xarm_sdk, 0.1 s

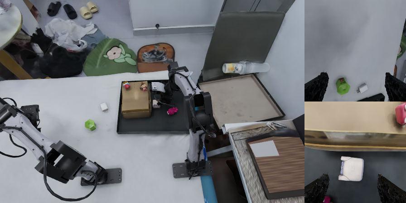R 381 -92 85, -2 53 -85, 100 -1 -3, 68. L 238 476 227, 40 18 -90, 91 4 42, 78. Camera -111 -38 959, 48 -2 -88, -8 -100 -2
right.set_servo_cartesian([380.6, -92.2, 85.2, -178.1, -32.1, 88.3])
right.set_gripper_position(617)
left.set_servo_cartesian([237.7, 475.8, 226.8, 155.1, -8.6, 96.3])
left.set_gripper_position(706)

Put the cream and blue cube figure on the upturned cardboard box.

right.set_servo_cartesian([380.2, -86.4, 88.9, -178.7, -33.6, 89.1])
right.set_gripper_position(623)
left.set_servo_cartesian([237.8, 475.7, 226.8, 155.1, -8.6, 96.3])
left.set_gripper_position(705)
